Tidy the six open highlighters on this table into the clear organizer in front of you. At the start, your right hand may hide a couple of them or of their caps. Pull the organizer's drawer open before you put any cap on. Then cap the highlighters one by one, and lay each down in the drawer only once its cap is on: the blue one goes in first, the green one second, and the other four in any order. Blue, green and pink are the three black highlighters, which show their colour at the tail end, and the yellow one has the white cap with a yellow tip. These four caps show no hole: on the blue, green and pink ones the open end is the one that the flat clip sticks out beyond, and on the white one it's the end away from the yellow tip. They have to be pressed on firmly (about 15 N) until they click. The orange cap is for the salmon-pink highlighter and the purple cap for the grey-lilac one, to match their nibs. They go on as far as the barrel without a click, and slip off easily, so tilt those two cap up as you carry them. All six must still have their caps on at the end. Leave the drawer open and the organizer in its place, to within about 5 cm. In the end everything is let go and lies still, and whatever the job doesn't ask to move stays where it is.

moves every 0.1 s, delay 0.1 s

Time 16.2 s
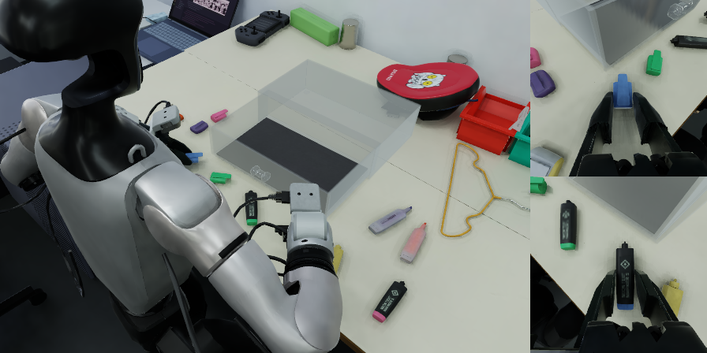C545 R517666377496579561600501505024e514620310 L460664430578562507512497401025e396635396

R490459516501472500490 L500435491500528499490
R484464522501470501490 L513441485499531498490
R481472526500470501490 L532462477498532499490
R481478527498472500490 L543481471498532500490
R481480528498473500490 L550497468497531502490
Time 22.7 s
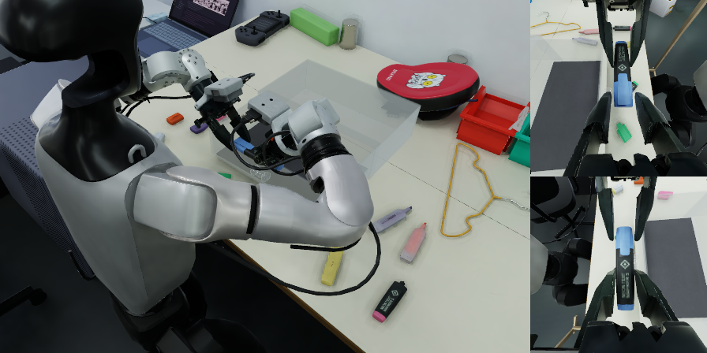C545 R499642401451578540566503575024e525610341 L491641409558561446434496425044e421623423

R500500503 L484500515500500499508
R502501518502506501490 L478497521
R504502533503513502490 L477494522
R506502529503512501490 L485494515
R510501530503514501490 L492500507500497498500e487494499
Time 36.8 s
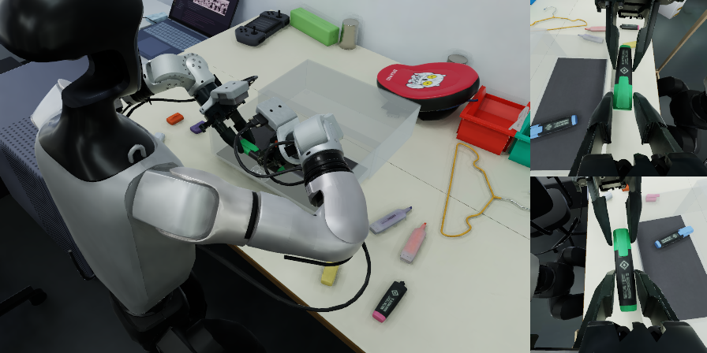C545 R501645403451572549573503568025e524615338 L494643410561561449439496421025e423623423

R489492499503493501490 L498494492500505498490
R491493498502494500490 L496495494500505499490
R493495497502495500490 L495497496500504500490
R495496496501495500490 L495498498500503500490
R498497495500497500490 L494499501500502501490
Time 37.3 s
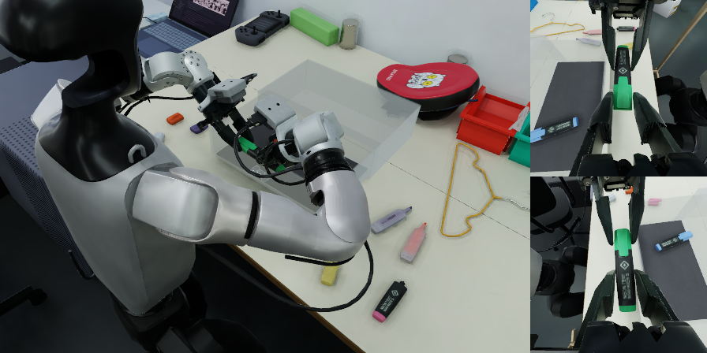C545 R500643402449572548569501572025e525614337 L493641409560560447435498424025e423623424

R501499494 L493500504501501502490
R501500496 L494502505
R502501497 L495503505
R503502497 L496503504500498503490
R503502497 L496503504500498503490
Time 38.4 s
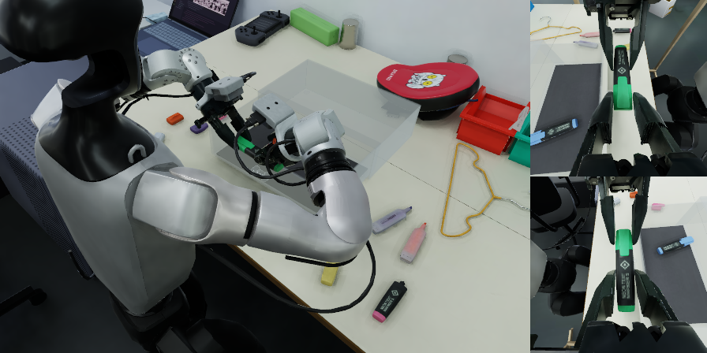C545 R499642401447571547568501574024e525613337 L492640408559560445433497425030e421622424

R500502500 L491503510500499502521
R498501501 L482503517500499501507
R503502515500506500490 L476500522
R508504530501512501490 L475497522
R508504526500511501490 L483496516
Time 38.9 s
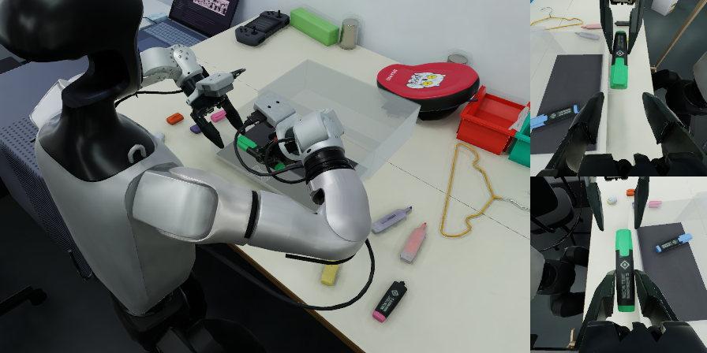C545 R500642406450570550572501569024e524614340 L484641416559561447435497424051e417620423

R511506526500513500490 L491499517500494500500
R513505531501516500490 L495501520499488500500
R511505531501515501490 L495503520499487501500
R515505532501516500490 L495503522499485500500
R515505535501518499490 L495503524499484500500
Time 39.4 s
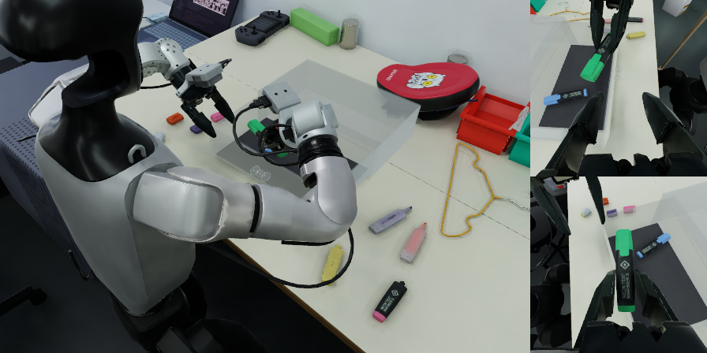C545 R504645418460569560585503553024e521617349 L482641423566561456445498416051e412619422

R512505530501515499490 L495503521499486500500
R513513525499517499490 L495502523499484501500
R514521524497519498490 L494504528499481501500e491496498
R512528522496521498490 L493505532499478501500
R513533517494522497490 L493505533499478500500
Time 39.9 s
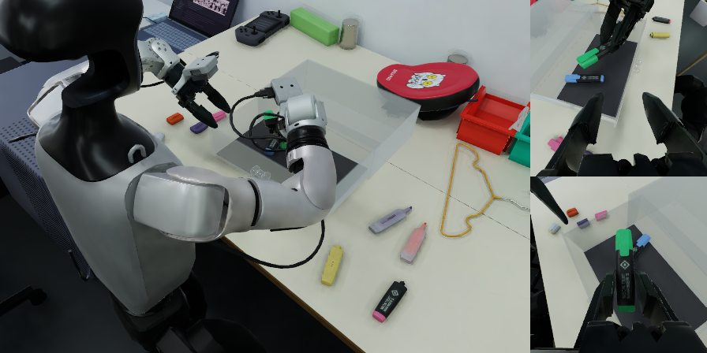C545 R508652431478571567596504527024e515621359 L480643435575561474469498405051e409619421

R510527515496522499490 L493504532499478500500
R508521514498523501490 L492504534500478501500
R507514514501523503490 L492505533499478501500
R505510514502522504490 L492506533499478501500
R504508512502521505490 L491507532499477500500
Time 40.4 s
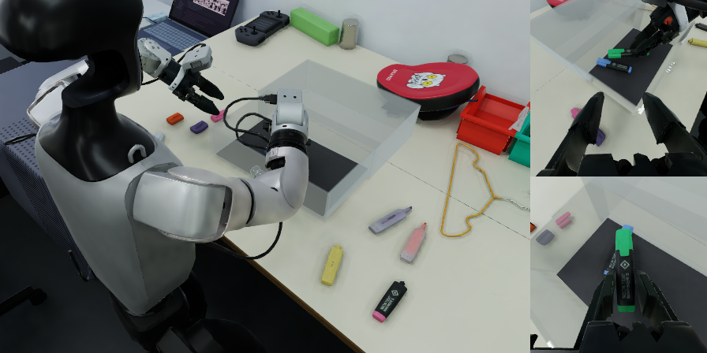C545 R511661437499573568599509492024e505626365 L478644449579561500501498400051e408620420

R503507511502520507490 L491507531499477500500
R502508509502519508490 L491509530499478501500
R501509509502519509490 L491510530499478501500
R498513509502513507490 L491513528499478501500
R497516508502508505490 L492514527499478501500
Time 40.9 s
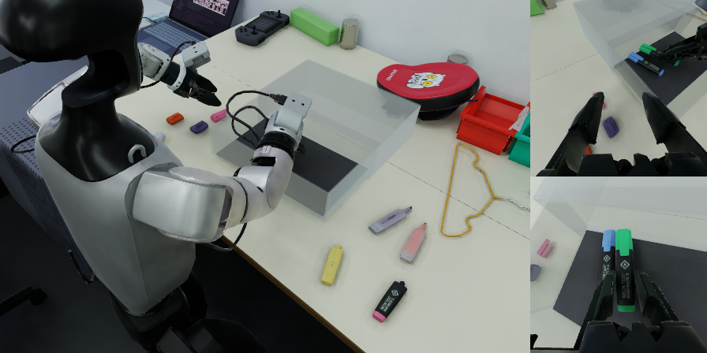C545 R513666440511573567590522462024e499628368 L475649462575562525534497406051e411624420

R496510507501503501514 L493516523499480501500
R496501507502500499509 L493517519500482501500
R496498504501498497505 L493515515501486501500
R495498502500497497500 L494510509500491501500
R495498502500497497500 L495509507500493502500
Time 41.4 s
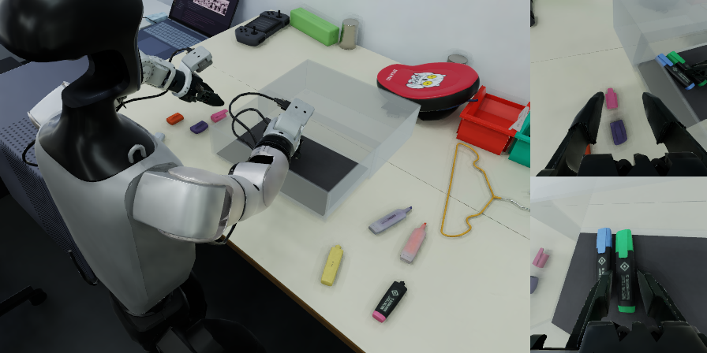C545 R513669442511572568587525459033e498628370 L473654469567562541555496417051e415629418

R495499502500497497500 L496509505500493502500
R495498502500498498500 L496510505500493502500
R496498502 L496509505501494501500
R498499502 L496510505500494501500
L497509505500494501500
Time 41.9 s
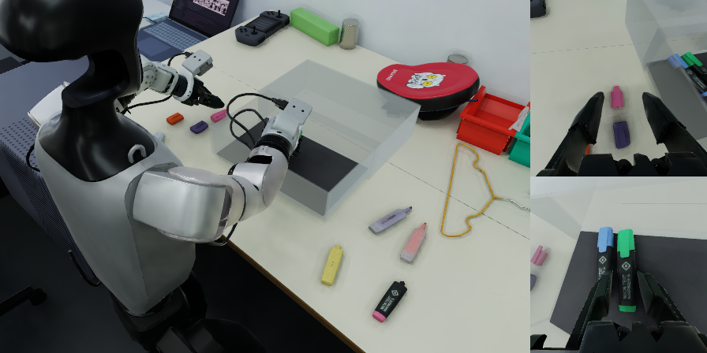C545 R513669442512573568589523460033e497628370 L473658471562562547563496422051e416631417

L497507504500496501500
R499498501 L498504503
hold
hold
hold
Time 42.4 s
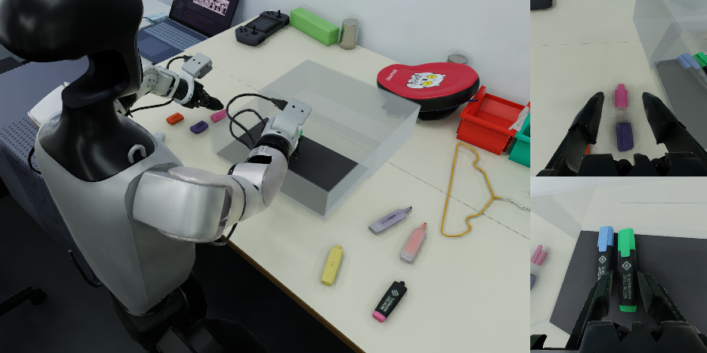C545 R512669442512573568589523460033e497628370 L472660472560563550566496425051e417632417

hold
hold
hold
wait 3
R500487495
R499474491501499499500
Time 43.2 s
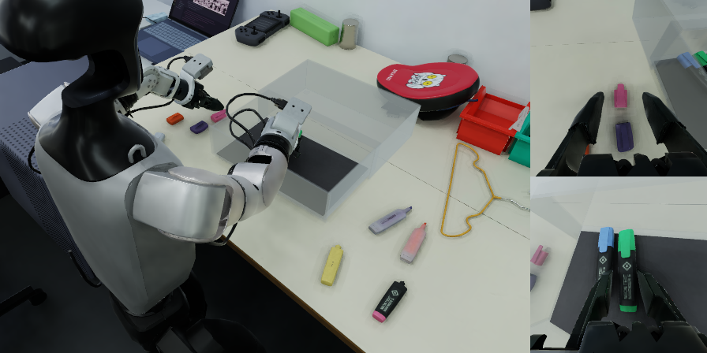C545 R513668442513573567589521460033e498629368 L472660472560563549566496425051e417632417

R494462485508492494500
R495459480513486487500
R494458477518483481500
R490459478520481479500
R499471462515488484504
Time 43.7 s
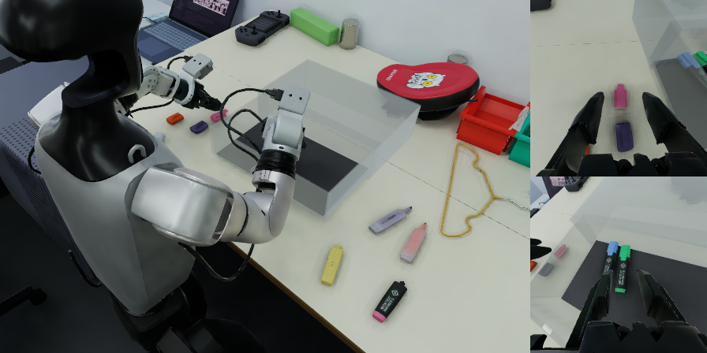C545 R514651433514556582597508478033e502636356 L472660472560563549566496425051e417632417

R510480448510497489500
R519489437504505496507
R526493434501509499505
R531497432499512501507
R533499431498513502505
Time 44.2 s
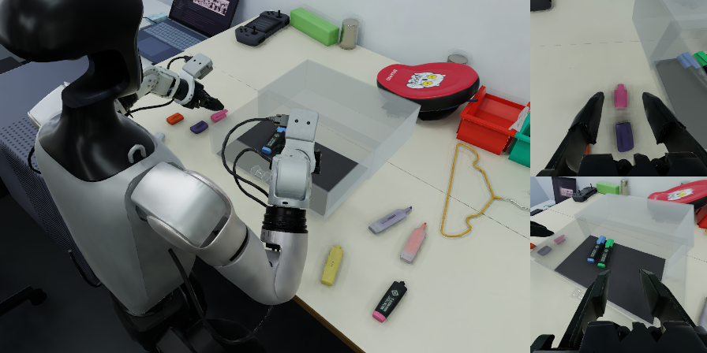C545 R523647406524549584596499473042e504640332 L472660472560563550566496425051e417632417

R532501431498513502507
R533502431497513502505
R534506431495513503500e491481446
R535508432493514505500e491476451
R535514432490514507500
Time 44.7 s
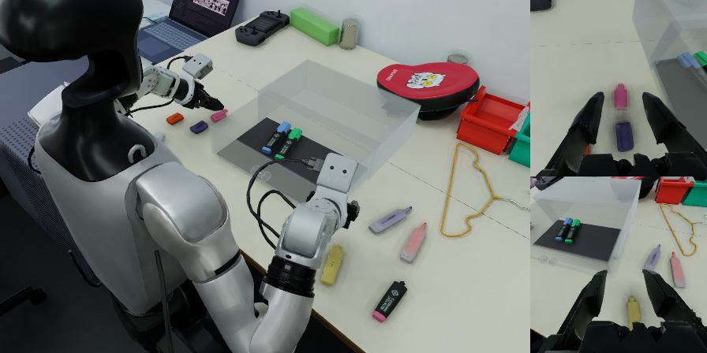C545 R536650376536558573590499456049e501636311 L472660472560563550566496425051e417632417

R535518431488515509500
R535520431487515510500
R534521432486515509500
R530517442488513507500
R524514452491511506500
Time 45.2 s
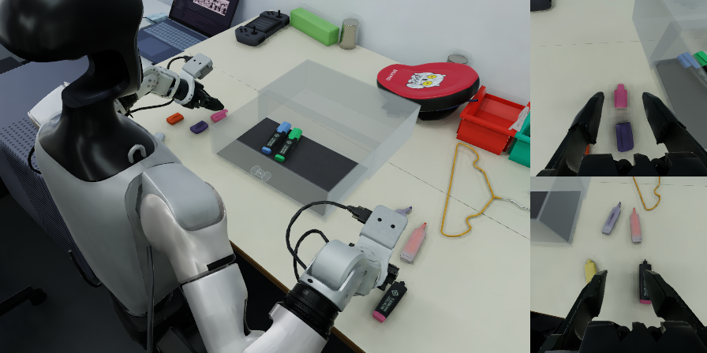C545 R548659350538575554581502441049e500626299 L472660472560563550566496425051e417632417

R516507468495508503500
R510503479497505501500
R506500487498503500500
R505500488498503499500
R505500489497503499500
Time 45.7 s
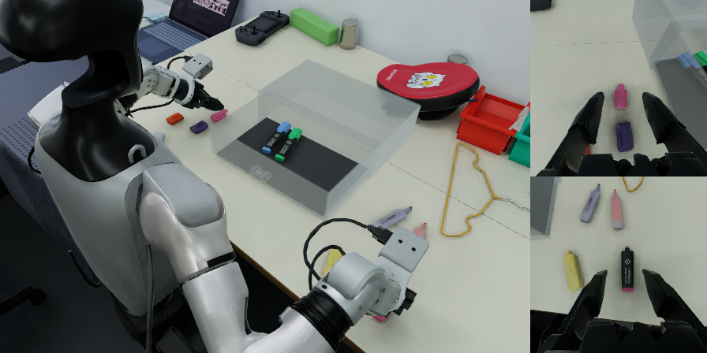C545 R551661345537578551578503438049e501623298 L472660472560563550566496425051e417632417

R505499489498503499500
R504499492498502500500
R503500494
R501500497
hold
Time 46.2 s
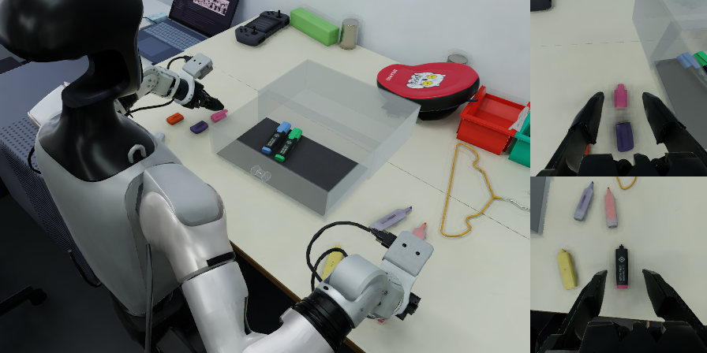C545 R552661342539579548577501436049e501623297 L472660472560563550566496425051e417632417

hold
hold
hold
R502510504 L501509502
R504518508 L502517503
R504517508 L502518503
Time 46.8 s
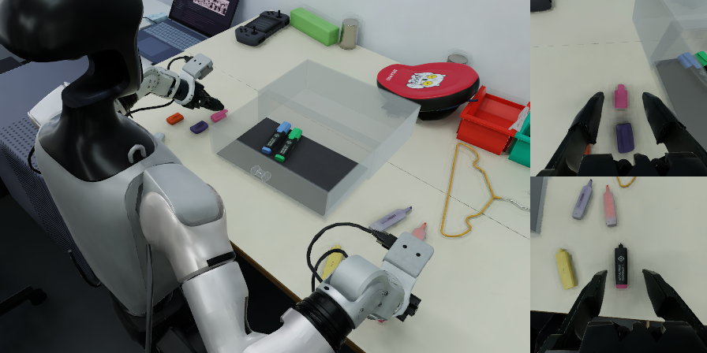C545 R553663343538579548577502436049e501623298 L472662473560562550566497425051e418632417

R503516506 L503517502500501501500
R503514506 L502516502
R503514507501501499500 L502516501
R503512506 L502514500499501500500
R502510505 L503511500
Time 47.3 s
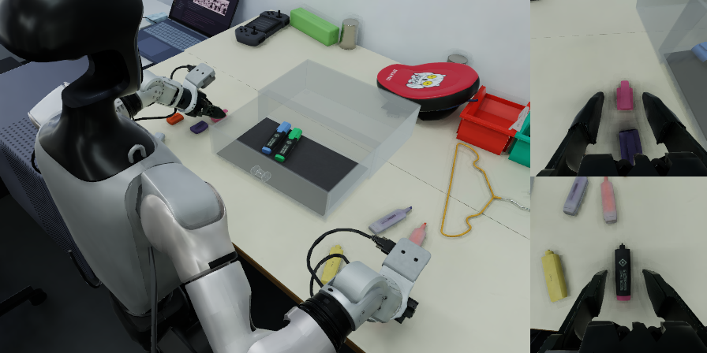C545 R554669345539579548576502435049e502626300 L473668474560563550566497425051e419633416

R502506504 L502508500
R501506503 L502508499
R500507503 L501509498
R500508503 L502510498
R500507504 L502509498
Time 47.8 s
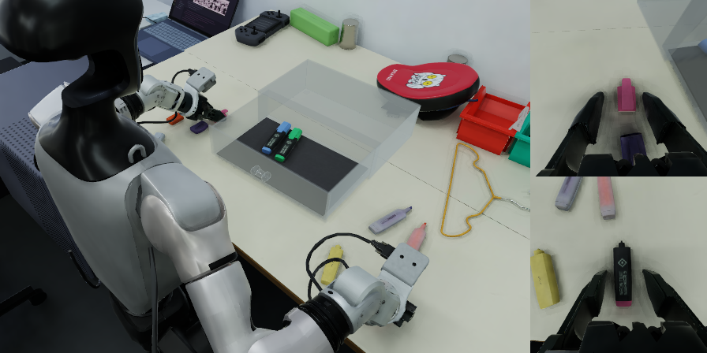C545 R554673345539579547576501435049e501628301 L473670475560562550565497424051e420634416

R500504504500499500460 L501508498499501500460
R499502503500499500460 L501504498500501500460
R498503502500499501474 L501503498500501500472
R498502502500499501485 L501502498500500500485
R498502502500500501485 L501503497499500500485
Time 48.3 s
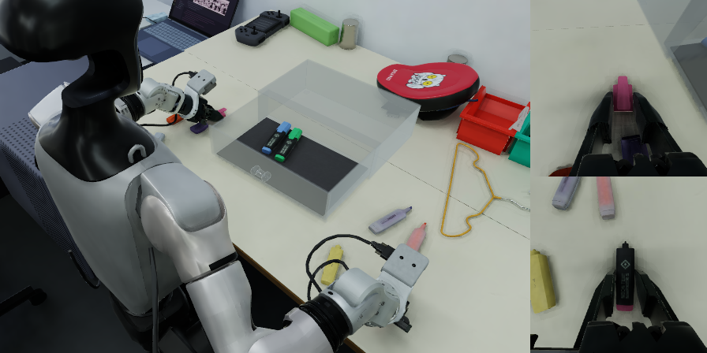C545 R555673346540578548576500435025e501628301 L473671475561562550565497424025e420634416

R498502502500500501485 L501503497499501500485
R498502501 L500503498
R498502501 L500503498
R498502501 L499502499
R498502500 L499502499
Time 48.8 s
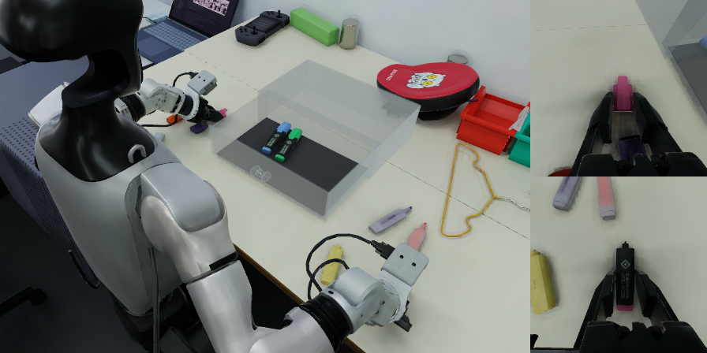C545 R555673346540578548576500436025e502627301 L473672474561562549564497424025e420634416

R498502500 L500502499
R498502500 L499502499
R498502500 L499502499
R498502500
R498502500
R498488500500497501490 L500489499500501501490
R498475500500495501490 L500477499500502501490
R494462506501485500490 L501455499500512500490
R493453514503475498490 L503438501500520498490
R481460526502469499490 L506436493500527498490
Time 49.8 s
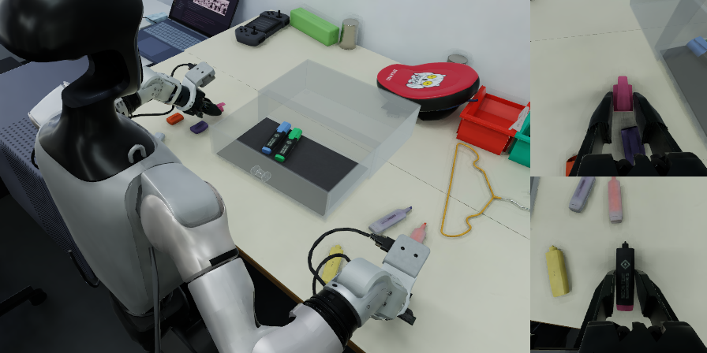C545 R552664346530580551586501448025e504622300 L472660475565564542555499417025e418629419

R472468536503468499490 L509444482499530498490
R462477543503468499490 L511460468499531498490
R459480545503467499490 L513470459500531498490
R457482547502467499490 L516481447500532498490
R456484545501467500490 L517487442501532498490
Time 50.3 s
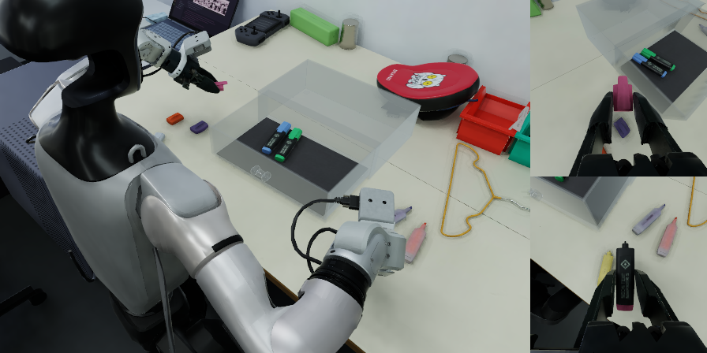C545 R538653364502579562600501495025e511614302 L476644461577564507513496401025e414618423

R455487543501468501490 L517491438501531497490
R455489540500468501490 L517490438501531497490
R455490539499468500490 L517490438501531497490
R456492538498468500490 L516492439501531497490
R457493536497469500490 L516492440501531497490
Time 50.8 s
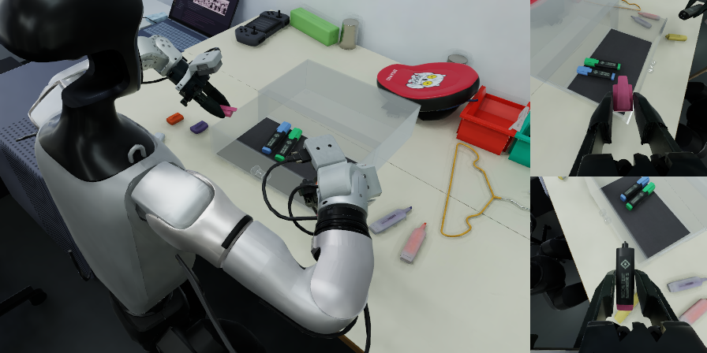C545 R517646385470576557589501546024e521612317 L483643433572563470466495406025e413619423

R460494535497470500490 L515493442501530497490
R468494530498475499490 L512494452502525498490
R475495527499479498490 L509496461501520498490
R488496516500488498490 L506496478501511498490
R498497508501495498490 L503495491501505498490
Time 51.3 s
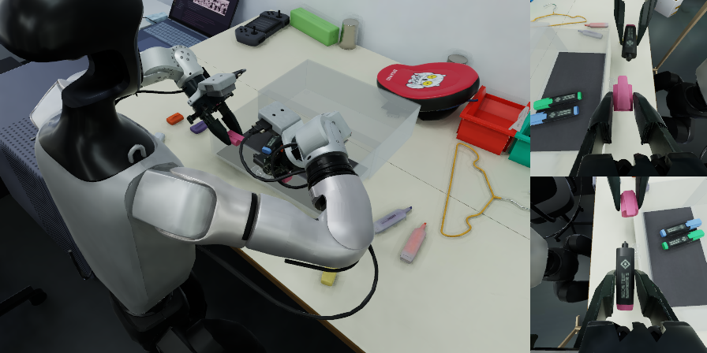C545 R502644397450578539565503576024e525613335 L488642412558561446435495424025e418620424

R503496503 L502494500
R503494504 L503494502
R503494505 L503494502
R503494505 L503494502
R502494504 L502495502
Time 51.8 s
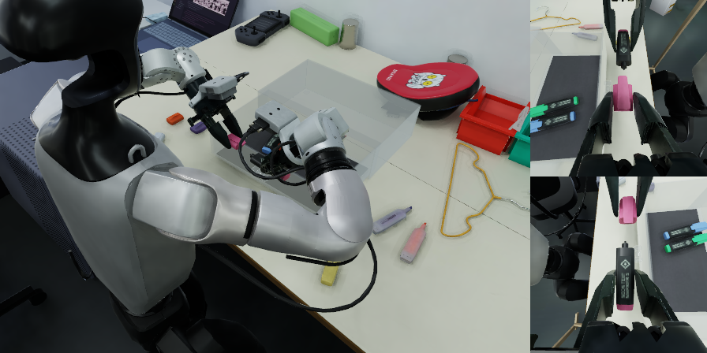C545 R502644397451578539565503576024e525613337 L488642411558561446434496425025e419620424

R501495503 L502497502
R501497502 L501498501
hold
hold
hold
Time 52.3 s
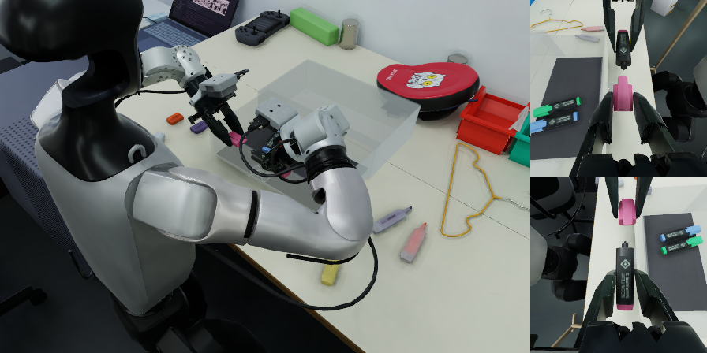C545 R503643398451578540565501576024e525612337 L488641412559561446434497425025e419620424

hold
R499499502 L501501498
R498498503 L502502497
R497499505 L503502495
R495500504 L504502494
R494501505 L505501494
R494502504 L505501494
R493502505 L505502494
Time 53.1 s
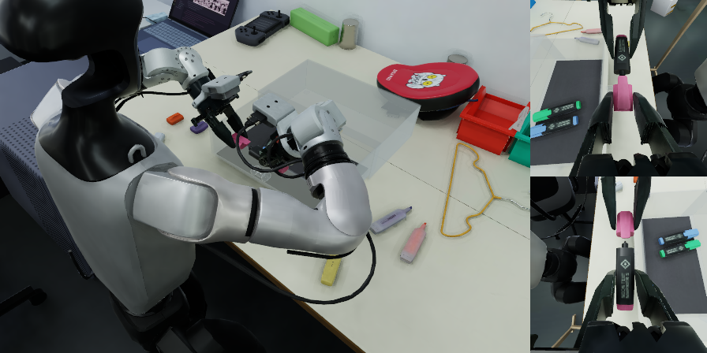C545 R501642400452578540565501576024e525612340 L490641410559561447434498425025e421620424

R492501505 L506502493
R494501503 L504501495
R496501501 L502501497
R498501499
R498501499
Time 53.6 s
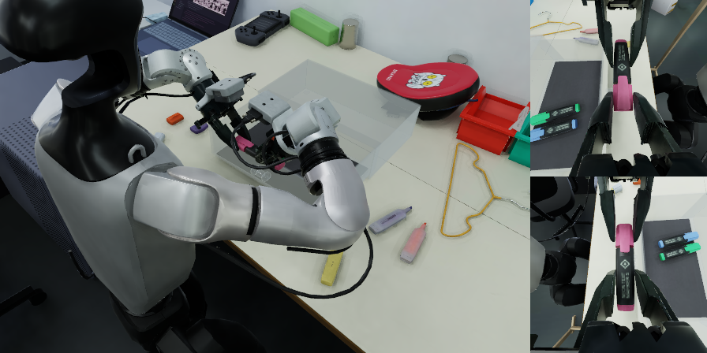C545 R500642402452578540565501576024e525613341 L492641409558561447434497425025e422621424

R498501500
R498501499
R498501499
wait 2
R494500503501500503490 L504500496498500498490
R490500507503500505490 L509499492496500496490
R487499511506500507490 L512499489494500494490
R484497514508499508490 L515496487494500492490
R484494513508497506490 L512493488496502492490
R484491511507495505490 L510490487497504492490
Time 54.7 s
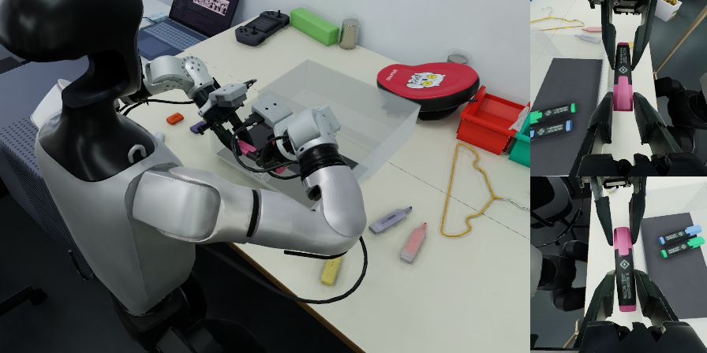C545 R500645403452576543570504571025e524615341 L493644409561559448439494421025e422623423

R486490506505493502490 L505489489499505494490
R489490503504493501490 L502489491501505496490
R490490500503493500490 L500490493501505498490
R490492500502494500490 L499492492500505498490
R492495498501494500490 L498495494500504499490
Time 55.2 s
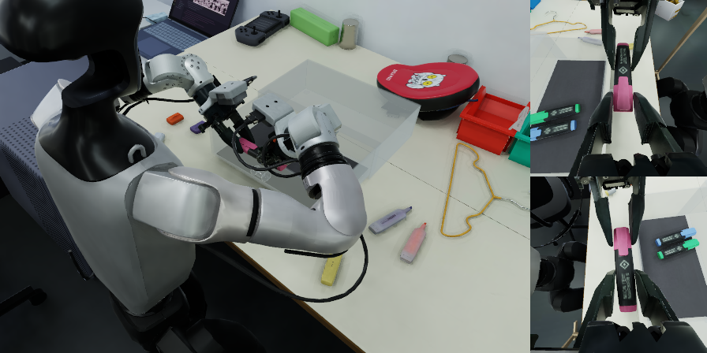C545 R500643403452576543569502573025e524614341 L493643409561559447437496422025e422622424

R495496497500495500490 L497496497501504500490
R497497496500496499490 L495496499502503501490
R500497495499497498490 L495497502503502501490
R500499496 L496498502
R501500497 L497500502
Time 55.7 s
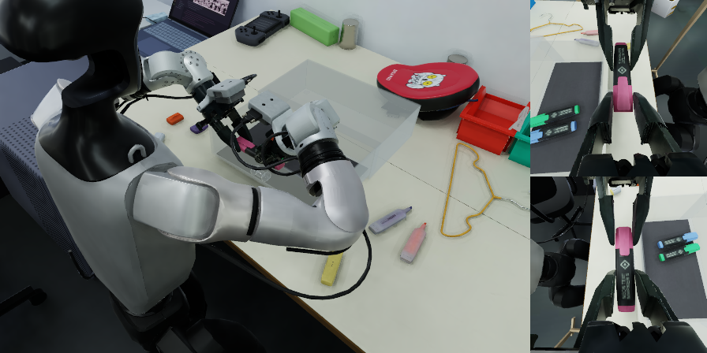C545 R499642402452577541565500576024e525613341 L492641408559560446434498425025e422621424

R501501497 L497501502
R501501498 L497501503
R501501498 L497501503
R501501498 L497501503
R501501498 L498501502
R502501498 L498500501
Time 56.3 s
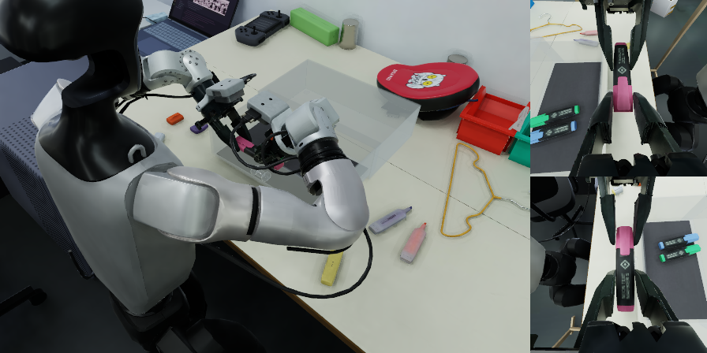C545 R499642402451577541564501576024e525613341 L492641408559560446434497425025e422621424

R502501498 L498500501
R500501499 L500500500500500501522
R500501501 L501501500500500501523
R500500502 L493501508500499501521
R499499503 L484501515500499500508
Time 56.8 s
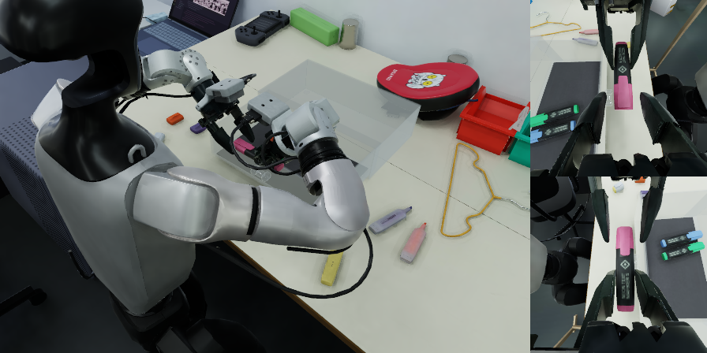C545 R499643401451578539565502576024e525613342 L491642409558561446434496425048e420620424

R507500512503507502490 L478497521
R513501522505514504490 L477494523
R519501528506520505490 L480495521499493497500
R522501529506522505490 L482498517498485496500
R523501529507522504490 L484498514498480495500
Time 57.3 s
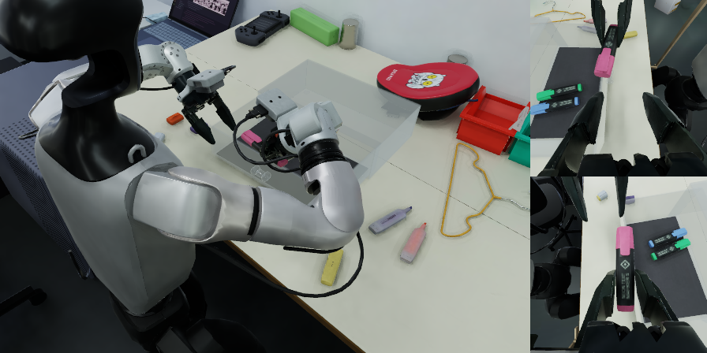C545 R504644409456574552578502563024e523616344 L480643419562561452442495419052e410618422

R523501529507522504490 L486496513499478494500
R523502528507522503490 L487494515499478493500
R524502528507522503490 L486494515499478493500
R522508526504522501490 L486494517500478493500
R520513525501523499490 L486494517501477494500
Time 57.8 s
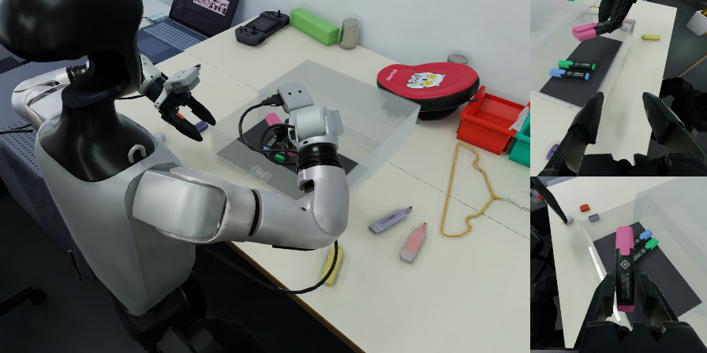C545 R511646421471566569593503536024e518622350 L472644425579556475473495404052e397619413

R514522519495521497490 L486494518502477494500
R509527513491520497490 L485495517501477494500
R508529511489520497490 L484496517501477494500
R509526513490520497490 L483497517502477494500
R512521515493521497490 L482498517502477495500
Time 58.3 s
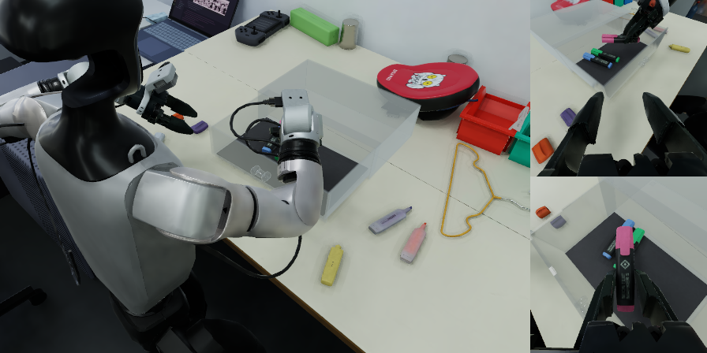C545 R513657428493575566600504507024e510627359 L464644432586551505508496400052e389621403

R515517515495522498490 L481499517502477496500
R514513514497523498490 L480500517502477496500
R513511513498523498490 L480502516501477496500
R510511512498522497490 L480502515501478497500
R509510510498522497490 L479503514501478497500
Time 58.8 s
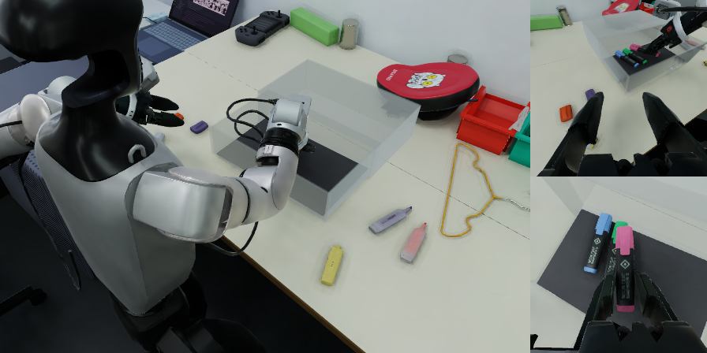C545 R517665434513580559596504473024e501627368 L456644440582544536542497409052e387626392

R507513508499515497490 L479504513502477498500
R506515507500509497490 L480505513502477498500
R505509506500504497514 L481507511501477499500
R501502505500501497509 L482509510501477500500
R498499503500499497505 L484511507500477500500
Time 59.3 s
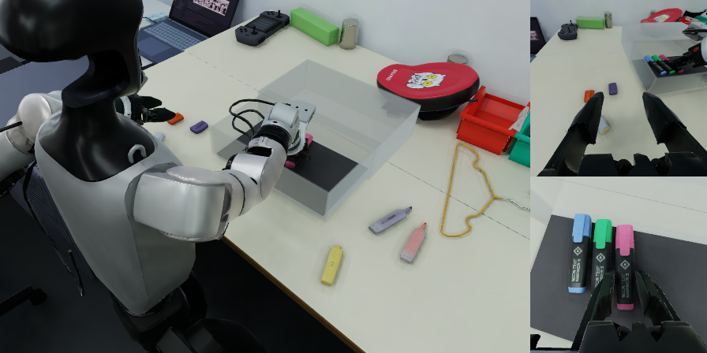C545 R519670436522581555591503458034e497625372 L448645446566539564571496429052e389632384

R499498503500499497500 L486512506500478501500
R499497503500499497500 L489514503499478502500e510511491
R499498502500499497500 L492516501498478502500e512512493
R498497502501498497500 L497519496496479502500
R499497502 L501519493495482502500
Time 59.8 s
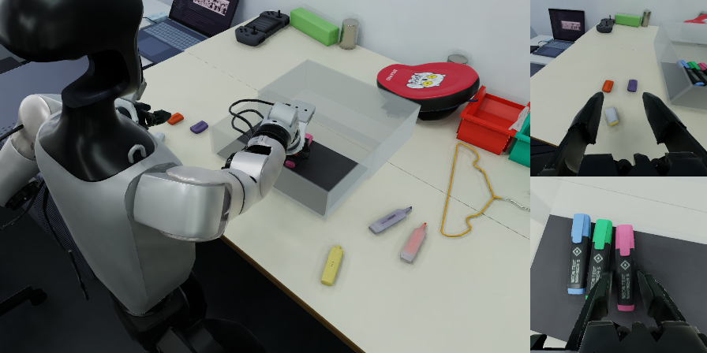C545 R519670437523580555591502458033e496625372 L443650449539540583591497458052e395638380

R499498502 L502518491495486503500
L502515492496489503500
L502513492496492502500
L502512493496493502500
L501513493496493502500
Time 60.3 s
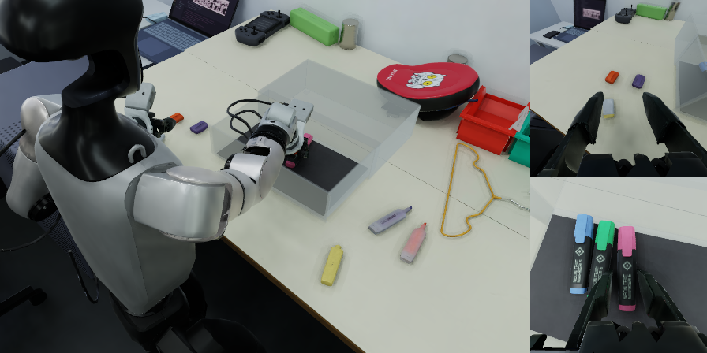C545 R518670437524580555591501459033e496625372 L444655448523545586597497475052e402644379

L502512493496492502500e507504498
L502510493497494501500e504502499
L503507494498497500500
L502505494
L502504495
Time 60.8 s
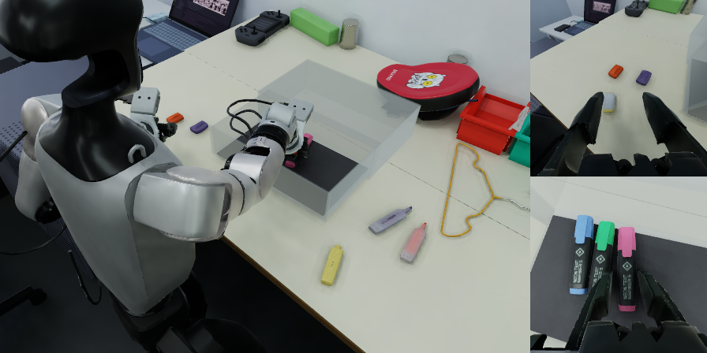C545 R518670437524580555591501459033e496625372 L444658447515547587599499483052e405645379

L503503495
L502503495
L502503495
L501502496
L501500498
